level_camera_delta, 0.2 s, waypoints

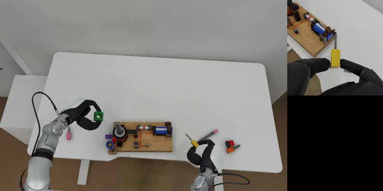R 219 1031 289, -36 69 63, 76 -17 62, 16, tips -11 96 188, -10 127 191, -17 98 120, -37 101 116, -58 103 121. L -191 987 404, 65 76 4, -4 -1 100, 37, tips -6 77 200, -5 129 204, 5 92 124, 26 97 121, 46 101 126. Camera 1193, 0 89 45, 100 0 0

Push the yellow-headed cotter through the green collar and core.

R471487507502487503484t500500500i500500500 L527480496502502482463t500500500i500500500
